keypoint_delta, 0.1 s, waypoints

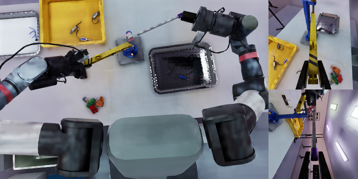R 208 832 405, -96 3 26, -1 -100 5, 18. L -205 922 227, 64 71 30, 42 0 -91, 20. Camera 1138, 0 99 11, 100 0 0

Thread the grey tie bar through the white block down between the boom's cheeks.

R486496498500478502500514498 L500499500492500518509500482
